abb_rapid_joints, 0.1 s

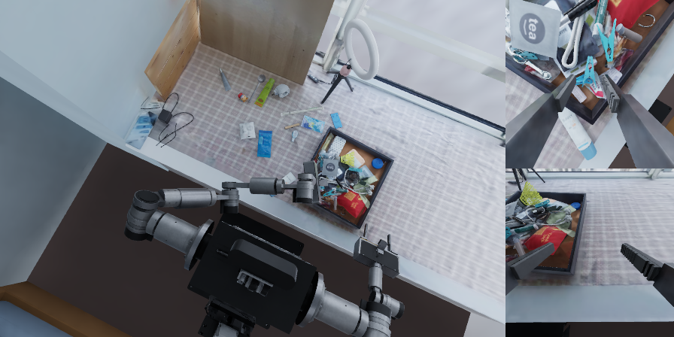R joints 64 -70 -68 -137 28 64 1, 316 -407 135, 78 -1 -62, -1 -100 0, 92. L joints -120 -127 150 -65 -7 92 -9, 388 -116 101, 16 -28 -95, -87 -50 0, 35. Camera 99 51 1408, 18 9 -98, 43 -90 0
T_ROB_R: MoveAbsJ [64.4,-70.4,-67.8,-137.5,28.3,64.3,1.3], vmax, fine, tool0;
T_ROB_R: g_MoveTo 92.0;
T_ROB_L: MoveAbsJ [-120.3,-127.3,149.7,-65.0,-7.3,91.9,-9.1], vmax, fine, tool0;
T_ROB_L: g_MoveTo 35.5;

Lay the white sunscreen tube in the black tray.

T_ROB_L: MoveAbsJ [-113.5,-122.4,154.2,-84.4,-0.6,103.3,-20.4], vmax, fine, tool0;
T_ROB_L: g_MoveTo 48.1;
